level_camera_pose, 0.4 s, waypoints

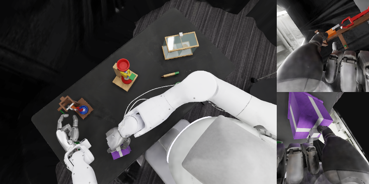R -102 889 -123, 2 93 -36, 99 3 13, 28, tips -45 -78 198, -43 -113 197, -22 -77 98, -3 -78 93, 16 -85 82. L -334 818 37, 16 25 95, -98 19 11, 28, tips -48 74 197, -48 108 195, -28 75 100, -8 77 94, 9 86 86. Camera 996, 0 98 19, 100 0 0
R474722219502593464599503513028t500500500i500500500m500500500r500500500l500500500 L416705259516525595402519511028t500500500i500500500m500500500r500500500l500500500

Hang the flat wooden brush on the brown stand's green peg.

R475720220502593464599503512045t496508502i496490502 L416705259516525595403519511030
